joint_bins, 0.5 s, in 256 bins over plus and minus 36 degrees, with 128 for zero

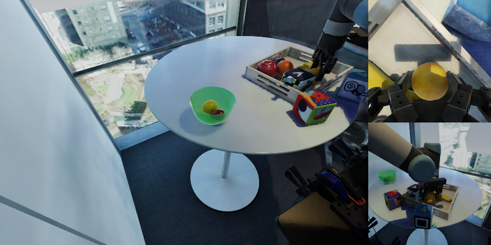R joints -215 -72 112 -129 -90 93, 512 -190 45, -1 1 -100, -79 61 1, 66. Camera 150 525 463, 66 -24 -72, -42 -90 -9

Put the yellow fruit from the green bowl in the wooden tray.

140 100 119 156 127 111 184
